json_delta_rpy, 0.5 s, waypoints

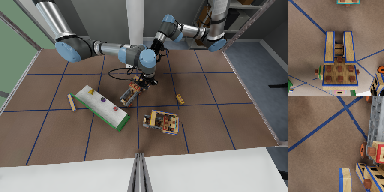R 481 94 220, -17 13 -98, -57 -82 -1, 15. L 327 89 276, 55 -44 -71, 62 78 0, 87. Camera 857 1 809, -41 7 -91, 6 100 5

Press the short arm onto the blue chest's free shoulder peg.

{"right": {"position": {"x": -2.8, "y": -4.6, "z": -8.3}, "rotation": {"roll": -0.5, "pitch": -0.1, "yaw": -3.6}, "grip": 0.00}, "left": {"grip": 1.00}}
